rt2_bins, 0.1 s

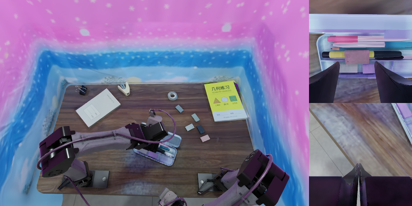R -64 -41 57, 58 68 -45, 77 -63 5, 0. L 159 24 52, 39 -15 -91, -34 -94 2, 56. Camera -90 -18 891, 49 2 -87, 3 -100 -1

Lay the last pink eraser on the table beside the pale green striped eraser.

0 128 128 128 128 128 128 255 128 127 123 130 129 129 89
